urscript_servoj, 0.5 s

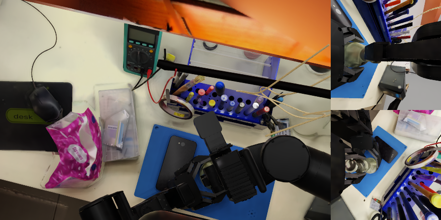R joints -43 -35 86 -111 -124 50 -76, 214 -63 96, 0 0 -100, 62 -79 0, 44. L joints 19 16 -45 -77 -5 -20 1, 215 -68 28, 62 -72 -31, -76 -65 0, 77. Camera 183 57 1051, 15 4 -99, 25 -97 0
servoj([-0.7556, -0.6180, 1.4944, -1.9330, -2.1710, 0.8675, -1.3347]) # right
rq_move(151) # right
servoj([0.3286, 0.2878, -0.7888, -1.3474, -0.0865, -0.3575, 0.0148]) # left
rq_move(71) # left

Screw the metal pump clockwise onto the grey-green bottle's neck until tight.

servoj([-0.7906, -0.6086, 1.5592, -1.9100, -2.1405, 0.8349, -1.2751]) # right
rq_move(255) # right
rq_move(168) # left
